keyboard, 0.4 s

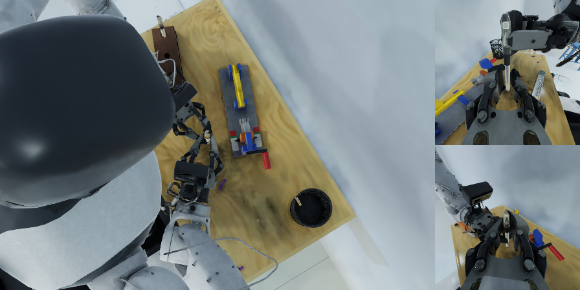R -22 1180 210, 19 -5 98, 98 1 -19, 14. L -24 1245 218, 71 1 -70, -70 0 -71, 10. Camera 1359, 0 99 16, 100 0 0

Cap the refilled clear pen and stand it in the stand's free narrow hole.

R> f1 z36 L> x10
